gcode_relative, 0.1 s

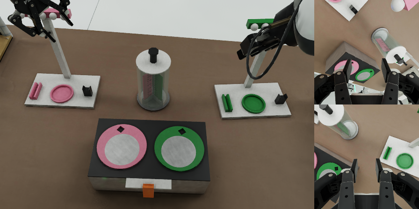R 517 -172 308, 33 37 -87, 51 -84 -17, 34. L 551 281 308, 4 -40 -91, 75 -60 29, 56. Camera 36 4 733, 59 4 -81, 9 -100 1

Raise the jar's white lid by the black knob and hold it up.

T1 G91 G1 X-0.8 Y13.1 Z-1.3 A0.9 B-2.2 C1.2 S34.0
T2 G91 G1 X1.1 Y-6.4 Z-2.1 A-1.2 B0.6 C1.9 S55.8
